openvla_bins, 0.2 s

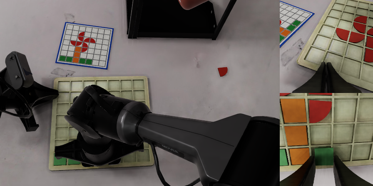R -75 136 691, 1 45 89, 100 -8 3, 24. L -198 4 751, 70 -1 71, 40 83 -39, 0. Camera 702, 10 -45 -89

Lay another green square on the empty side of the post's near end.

128 127 128 128 128 129 32 128 128 128 128 128 128 0
